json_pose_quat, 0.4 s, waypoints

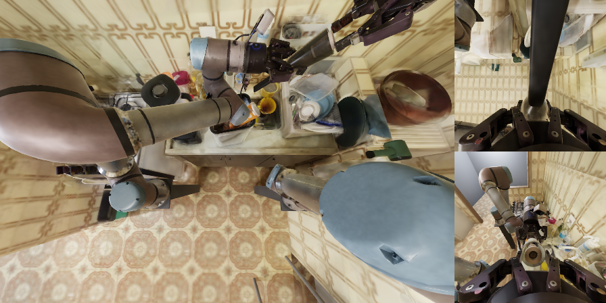R 405 -280 602, 4 64 -76, 100 -7 -1, 56. L 407 -231 531, -3 -100 -5, 100 -3 0, 54. Camera 52 -18 833, 25 1 -97, 1 -100 -1
{"right": {"position": [0.405, -0.280, 0.602], "rotation": [0.237, -0.689, -0.638, -0.249], "gripper": 0.056}, "left": {"position": [0.407, -0.231, 0.531], "rotation": [0.481, 0.521, 0.502, -0.496], "gripper": 0.054}}

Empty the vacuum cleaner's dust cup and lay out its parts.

{"right": {"position": [0.405, -0.276, 0.598], "rotation": [0.234, -0.689, -0.638, -0.250], "gripper": 0.016}, "left": {"position": [0.408, -0.231, 0.531], "gripper": 0.015}}
